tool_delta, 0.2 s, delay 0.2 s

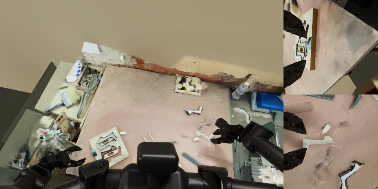R 454 1103 303, -28 94 18, 55 1 83, 39. L -385 1111 201, 57 74 37, -55 0 84, 62. Camera 1176, -1 87 50, 100 1 0

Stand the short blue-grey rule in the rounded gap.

R500500500500500500501 L497492504504497504501
